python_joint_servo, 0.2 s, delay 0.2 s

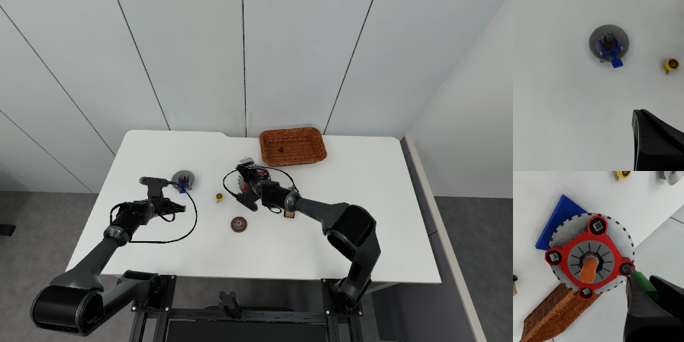R joints 48 106 -67 -64 19 -50, 376 4 178, 65 29 -70, 29 76 58, 18. L joints -5 64 -30 0 27 -2, 260 287 173, 50 -4 -86, -8 -100 -1, 0. Camera -117 -13 1014, 52 -1 -85, 2 -100 2
right.servo_j([0.838, 1.845, -1.174, -1.123, 0.339, -0.866])
right.gripper.move(0.018)
left.servo_j([-0.093, 1.111, -0.525, 0.000, 0.479, -0.034])
left.gripper.move(0.000)

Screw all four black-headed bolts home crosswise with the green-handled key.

right.servo_j([0.837, 1.862, -1.193, -1.135, 0.386, -0.090])
right.gripper.move(0.000)
